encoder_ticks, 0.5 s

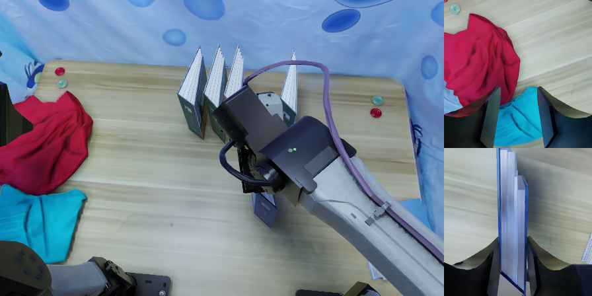R joints 44 84 76 -64 11 29, 221 -40 174, 36 7 -93, 22 -98 1, 29. L joints 46 89 94 -76 37 60, 271 401 252, 62 -23 -75, -34 -94 1, 46. Camera 54 -5 730, 37 7 -93, 9 -100 -4
2545,3007,2913,1325,2177,2382,29,2573,3058,3118,1179,2472,2730,46

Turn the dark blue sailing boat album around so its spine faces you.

2517,3116,3038,1296,2236,2497,0,2573,3058,3118,1179,2472,2730,46
